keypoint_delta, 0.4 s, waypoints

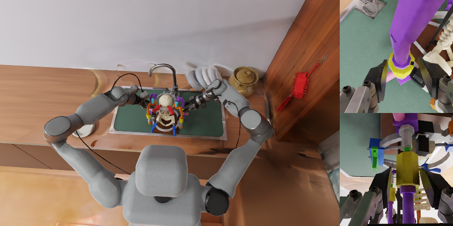R 91 1078 743, -71 70 0, 0 0 -100, 39. L -120 1082 773, 52 79 33, 54 -1 -84, 39. Camera 1227, 0 84 55, 100 0 0

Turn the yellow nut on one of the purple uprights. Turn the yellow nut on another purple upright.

R499501492506500517496500508 L496499506504500483508500496
